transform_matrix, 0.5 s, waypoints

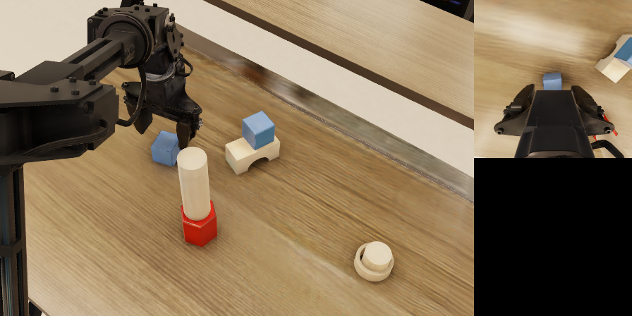R 352 186 54, 1 1 -100, 22 -98 0, 49. Camera 33 -175 585, 49 39 -78, 62 -79 0
matrix: 0.975 0.222 0.009 0.352 0.222 -0.975 0.005 0.186 0.010 -0.003 -1.000 0.054; gripper: 0.049

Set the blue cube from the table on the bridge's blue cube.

matrix: 0.971 0.239 0.001 0.351 0.239 -0.971 0.000 0.187 0.001 0.000 -1.000 0.025; gripper: 0.050
